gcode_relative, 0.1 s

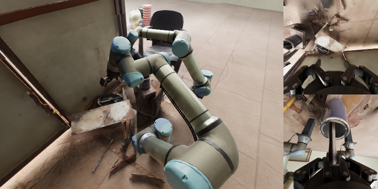R 397 -1 271, -86 -9 -50, 15 -98 -9, 30. L 370 407 419, 45 3 -89, -2 100 2, 88. Camera -130 691 919, 44 -50 -75, -75 -66 0

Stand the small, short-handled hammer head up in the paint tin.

T1 G91 G1 X1.3 Y2.3 Z-12.6 A0.0 B0.0 C0.0 S0.4
